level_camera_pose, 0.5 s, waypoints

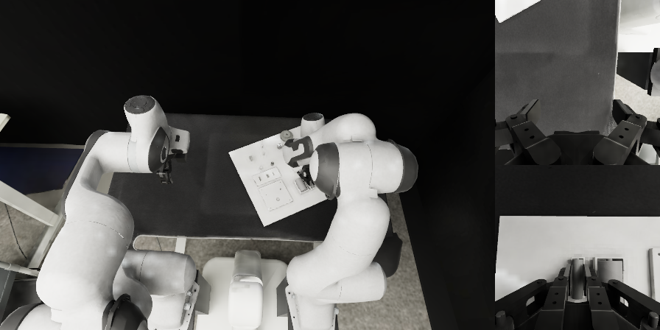R 281 1133 547, 14 94 -31, -91 0 -41, 13. L -245 859 458, 0 100 1, -3 1 -100, 85. Camera 1177, 1 88 48, 100 -1 0
R570783387514594469409500459013 L439715364500600501497501400085

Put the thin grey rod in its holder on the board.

R570785387514594469409500459000
